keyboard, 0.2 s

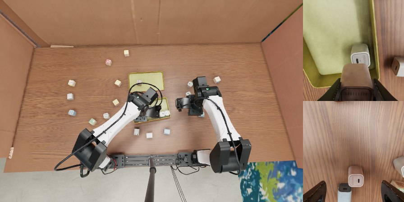R 215 817 209, -9 100 2, -2 -2 100, 60. L -55 830 178, -3 100 4, -2 4 -100, 29. Camera 932, 0 96 29, 100 0 0

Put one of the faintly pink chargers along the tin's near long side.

R> d11 f2 w2 e1 l1 L> d11 w2 k1 q2 x10
